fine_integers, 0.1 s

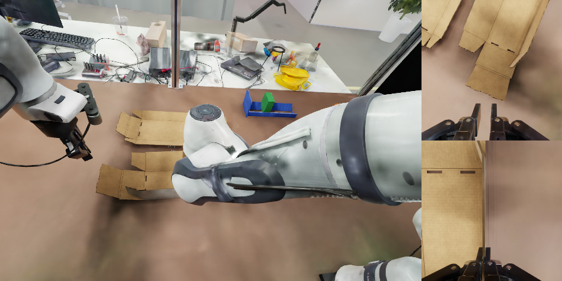R 326 -55 65, -2 1 -100, -100 -5 2, 4. L 365 249 216, 3 -14 -99, -91 -42 4, 17. Camera 3 2 717, 63 -16 -76, -9 -99 13
32606,-5518,6482,22699,-21595,-281,381,36511,24889,21640,25558,-16296,1539,1687

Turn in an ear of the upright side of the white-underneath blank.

32640,-5588,5303,22739,-21606,50,0,34339,22191,19418,24265,-17665,2054,1768
